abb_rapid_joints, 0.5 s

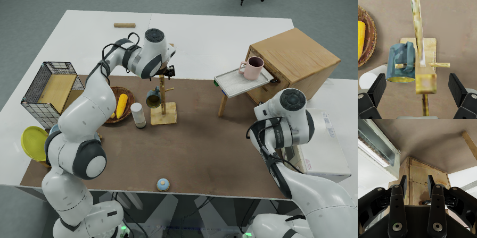R joints -6 -39 11 -139 -8 126 -144, 454 -355 332, 47 -19 -86, 45 89 5, 38. L joints 18 17 -51 -81 24 106 -39, 652 157 320, 29 5 -96, 13 -99 -2, 88. Camera -119 21 1126, 55 3 -83, 5 -100 -1
T_ROB_R: MoveAbsJ [-5.8,-39.0,10.7,-138.9,-8.4,125.9,-143.9], vmax, fine, tool0;
T_ROB_R: g_MoveTo 37.6;
T_ROB_L: MoveAbsJ [18.4,17.4,-51.4,-81.5,23.5,106.2,-39.3], vmax, fine, tool0;
T_ROB_L: g_MoveTo 87.9;

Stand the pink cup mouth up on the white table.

T_ROB_R: MoveAbsJ [-5.8,-39.0,10.7,-138.9,-8.4,125.9,-143.8], vmax, fine, tool0;
T_ROB_R: g_MoveTo 38.0;
T_ROB_L: MoveAbsJ [18.7,17.1,-51.1,-83.1,23.6,108.5,-40.5], vmax, fine, tool0;
T_ROB_L: g_MoveTo 87.7;
